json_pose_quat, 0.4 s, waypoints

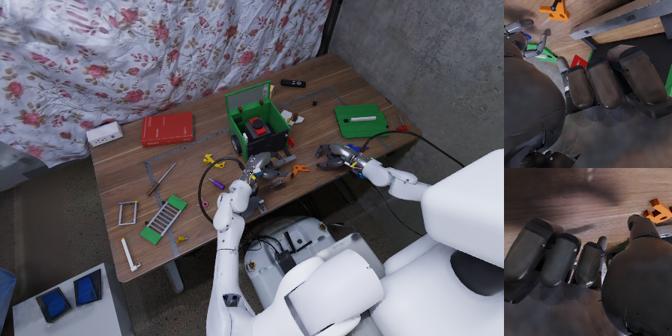R 424 -190 30, 26 44 -86, -86 52 0, 39, tips -66 -137 233, -65 -187 232, -25 -142 141, -5 -144 132, 11 -151 128. L 420 7 119, -26 -67 -69, 96 -23 -14, 45, tips -74 138 217, -76 196 221, -35 149 126, -22 154 116, -3 163 109. Camera 30 341 963, 46 -23 -86, -45 -89 0
{"right": {"position": [0.424, -0.190, 0.030], "rotation": [0.232, -0.473, 0.840, 0.132], "gripper": 0.039, "thumb": [-0.066, -0.137, 0.233], "index": [-0.065, -0.187, 0.232], "middle": [-0.025, -0.142, 0.141], "ring": [-0.005, -0.144, 0.132], "little": [0.011, -0.151, 0.128]}, "left": {"position": [0.420, 0.007, 0.119], "rotation": [0.188, 0.703, 0.593, -0.344], "gripper": 0.045, "thumb": [-0.074, 0.138, 0.217], "index": [-0.076, 0.196, 0.221], "middle": [-0.035, 0.149, 0.126], "ring": [-0.022, 0.154, 0.116], "little": [-0.003, 0.163, 0.109]}}

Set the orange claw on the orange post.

{"right": {"position": [0.428, -0.191, 0.034], "rotation": [0.236, -0.474, 0.839, 0.127], "gripper": 0.042, "thumb": [-0.065, -0.139, 0.233], "index": [-0.064, -0.186, 0.231]}, "left": {"position": [0.421, -0.034, 0.093], "rotation": [0.125, 0.780, 0.570, -0.225], "gripper": 0.044}}
